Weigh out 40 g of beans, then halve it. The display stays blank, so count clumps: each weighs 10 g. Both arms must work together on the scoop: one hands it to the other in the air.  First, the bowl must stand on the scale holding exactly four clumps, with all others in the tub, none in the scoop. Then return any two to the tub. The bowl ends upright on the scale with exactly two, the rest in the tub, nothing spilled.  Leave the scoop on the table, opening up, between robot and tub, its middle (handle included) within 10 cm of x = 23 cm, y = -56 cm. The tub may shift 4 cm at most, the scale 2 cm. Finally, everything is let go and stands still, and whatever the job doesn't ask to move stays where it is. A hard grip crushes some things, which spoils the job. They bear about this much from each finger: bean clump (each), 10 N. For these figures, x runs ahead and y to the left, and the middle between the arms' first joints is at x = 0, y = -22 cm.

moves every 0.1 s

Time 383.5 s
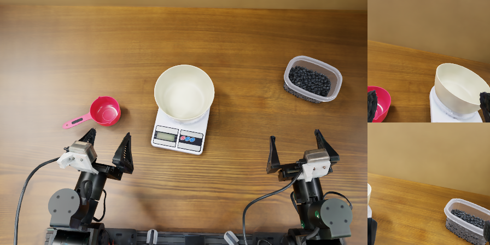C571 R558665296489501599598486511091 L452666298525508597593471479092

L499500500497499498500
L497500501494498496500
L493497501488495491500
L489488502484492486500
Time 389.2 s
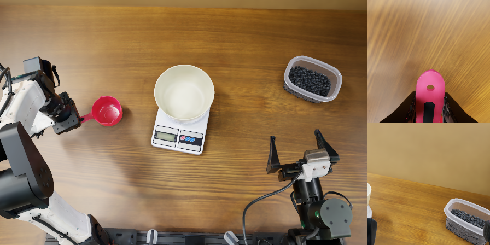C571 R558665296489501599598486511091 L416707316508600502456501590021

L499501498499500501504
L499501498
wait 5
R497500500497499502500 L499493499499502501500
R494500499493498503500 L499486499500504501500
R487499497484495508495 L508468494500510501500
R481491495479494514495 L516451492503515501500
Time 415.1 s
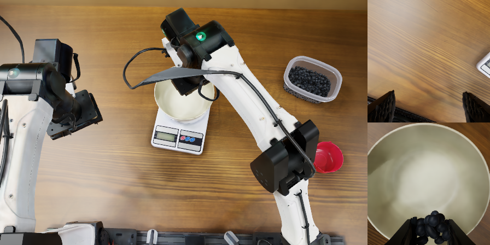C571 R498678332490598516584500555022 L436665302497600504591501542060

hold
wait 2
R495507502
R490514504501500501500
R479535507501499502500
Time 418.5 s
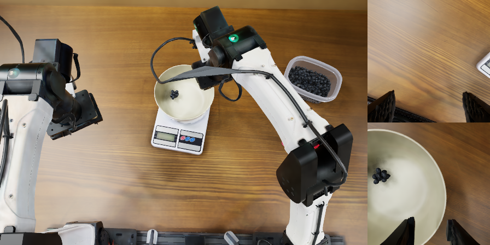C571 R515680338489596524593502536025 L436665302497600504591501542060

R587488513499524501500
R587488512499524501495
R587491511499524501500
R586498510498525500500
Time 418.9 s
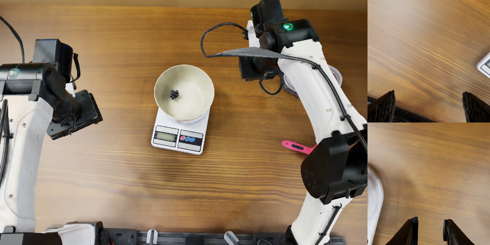C571 R543681341496597522600502509020 L436665302497600504591501542060

R585503508498526500500
R585508508497527499495
R585514508496528499495
R579518508495526499495
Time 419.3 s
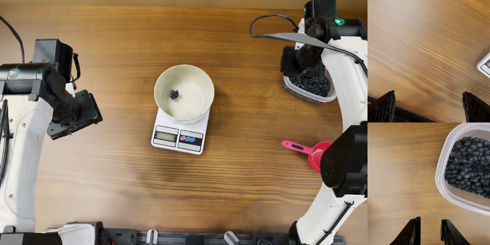C571 R570684343501598519598503480015 L436665302497600504591501542060

R573519510495524498500
R555512509497518498500
R540506508499513498500
R524500505501508498500
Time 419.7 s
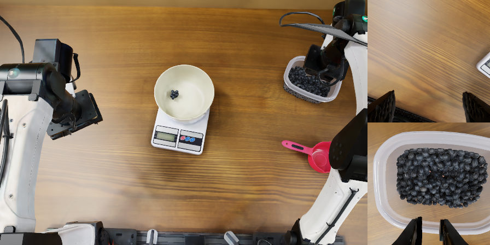C571 R585689345504599514593502462014 L436665302497600504591501542060

R515498503501505498500
R511498502500503498500
R510498501500503498500
R510498502501502498500
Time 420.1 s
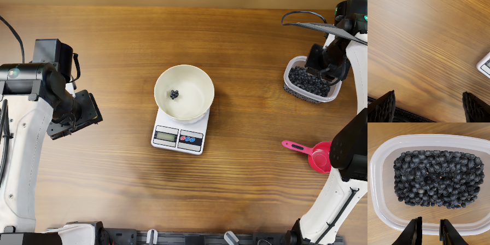C571 R586689345505599514592501461014 L436665302497600504591501542060

R510499501
R509499500
R507499501
R504499501
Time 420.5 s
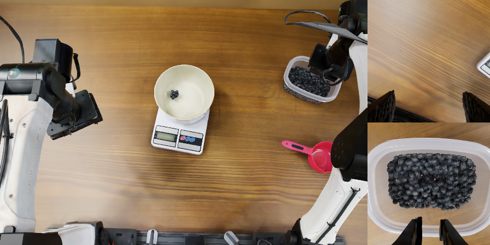C571 R588688345506599514591500459014 L436665302497600504591501542060

hold
hold
hold
R502509502498500501500
R504517503497500502500
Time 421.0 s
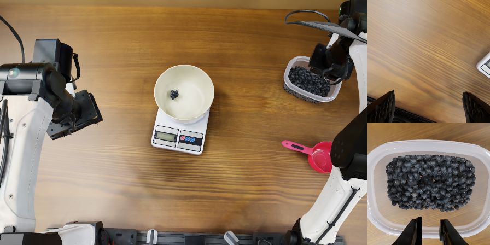C571 R589689345506599513591500459014 L436665302497600504591501542060

R507537504494500504500
R507551504492499506500
R503549502492499506500
R498539500494498505500
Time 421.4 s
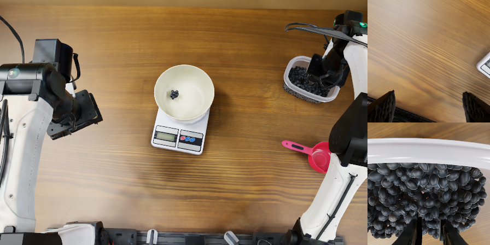C571 R592705344503600502590498457014 L436665302497600504591501542060

R494523501497498504500
R494515502499498503500
R494511501499498503500
R494510501499498503500
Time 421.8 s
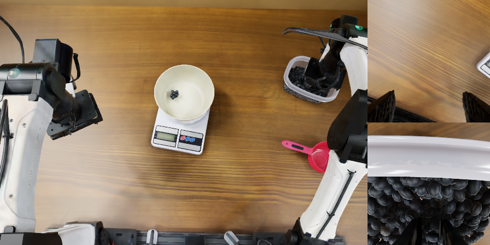C571 R592709344502600499590498457014 L436665302497600504591501542060

R494509501500498503500
R494508500500498503500
R494507500500498503500
R494506499499498502500
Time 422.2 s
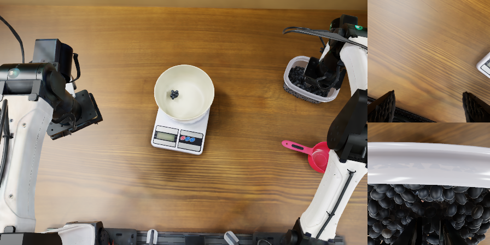C571 R592709345502600500590498457014 L436665302497600504591501542060

R494506499499498502508
R495506499499498502508
R495506499499498502500
R496505499
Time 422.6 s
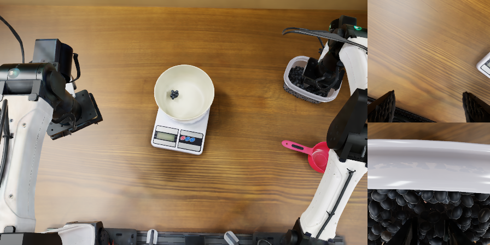C571 R591710345500600500591500457021 L436665302497600504591501542060

R497502500
R497502499
R498502499500499501508
R499502499500500500508
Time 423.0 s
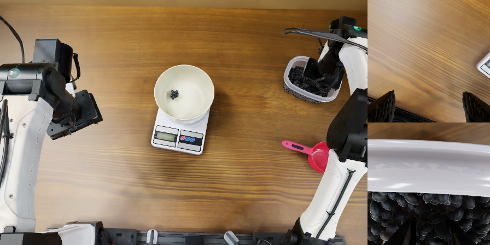C571 R591710345500600500591500458024 L436665302497600504591501542060

R499501499500500500506
hold
hold
hold
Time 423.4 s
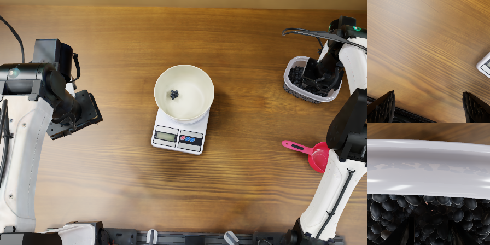C571 R591711345500600500591500458026 L436665302497600504591501542060

R500500498500500500510
R500500498499500500510
R498501499499500501506
R496500502
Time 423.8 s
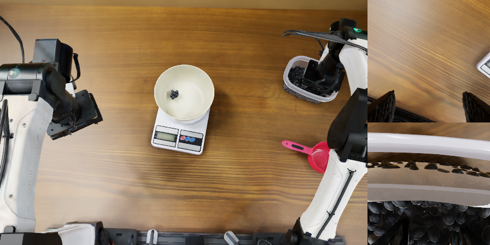C571 R592711344501600499591498458035 L436665302497600504591501542060

R496502501
R495505501499500502500
R495504501
R496503502
R496503502499500502495
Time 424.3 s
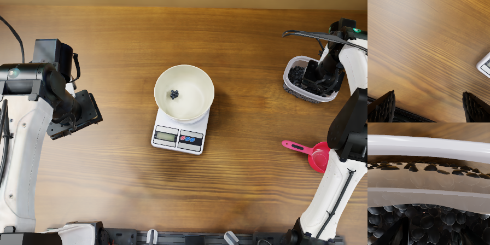C571 R593712344501600499591498458035 L436665302497600504591500542060

R496503503500500502495
R496502504500500502495
R497502502499500501495
R497502502499500501495
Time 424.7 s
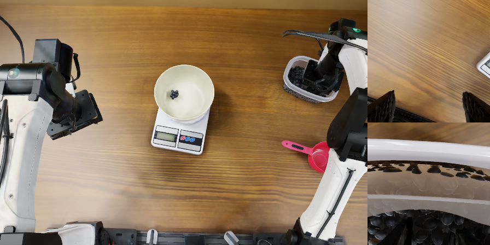C571 R592712344500600498591499458028 L436665302497600504591500542060

R497501503
R497501502
R497501502
R497500501
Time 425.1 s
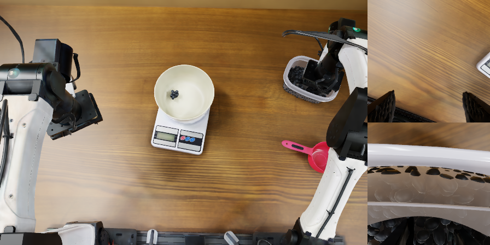C571 R592712344500600497591498458027 L436665302497600504591500542060

R497500501
R497500501
R497500501
R497500501
R497500500
R498500500
R498500500
R498500500
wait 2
R499500500501500500493
R499500500501500500493
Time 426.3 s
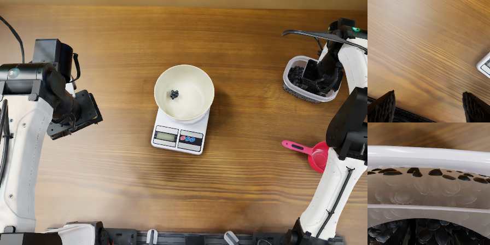C571 R592713344500600498591499458023 L436665302497600504591500542060

hold
hold
R501498498
R501498498
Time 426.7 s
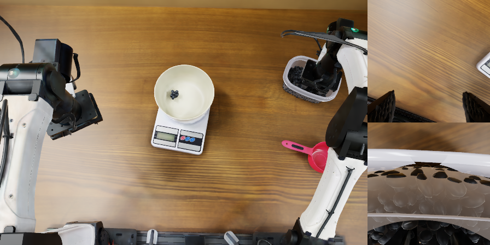C571 R591713345499600498591500458022 L436665302497600504591500542060

R501498498
R501498498
R501498498
R501498498
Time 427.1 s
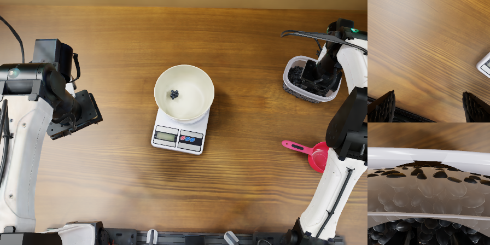C571 R591713345500600499591500458022 L436665302497600504591500542060

R501498499
R501498500
R501498500
R501498500
R501498500
R501498500
R501498500
R501498500
R501498500
R502496501
R502494502
R502492504501500499500
R502490506502500499500
R504486509504500499500
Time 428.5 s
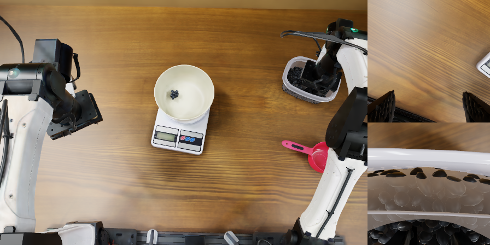C571 R591713344499600498591500458022 L436665302497600504591500542060

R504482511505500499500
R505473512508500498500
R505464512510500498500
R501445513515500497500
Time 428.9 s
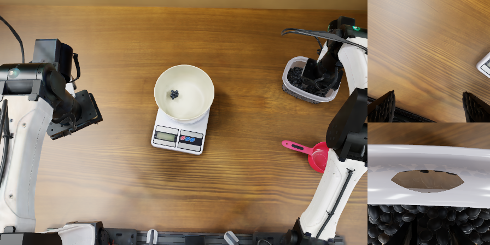C571 R591709344500600500591500459022 L436665302497600504591500542060

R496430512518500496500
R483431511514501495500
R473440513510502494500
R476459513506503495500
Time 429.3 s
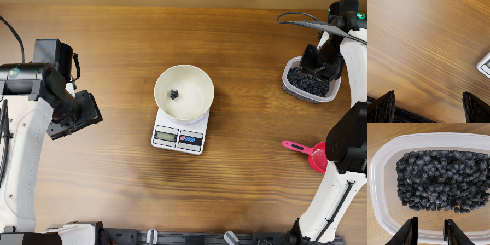C571 R581691346501600510592503462020 L436665302497600504591500542060

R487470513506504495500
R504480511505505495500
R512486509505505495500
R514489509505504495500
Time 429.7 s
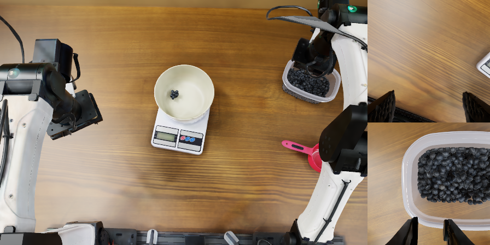C571 R577687348502599511592502460020 L436665302497600504591500542060

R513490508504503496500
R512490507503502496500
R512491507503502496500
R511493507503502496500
